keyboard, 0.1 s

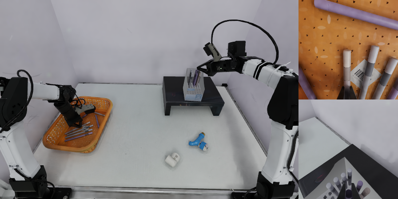R 272 397 712, -69 42 60, 66 2 75, 7. L -371 648 519, 13 99 9, 62 -1 -78, 7. Camera 668, 1 66 75, 100 -1 0

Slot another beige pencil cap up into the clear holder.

R> x7 L> d2 r34 i1 l1 x7
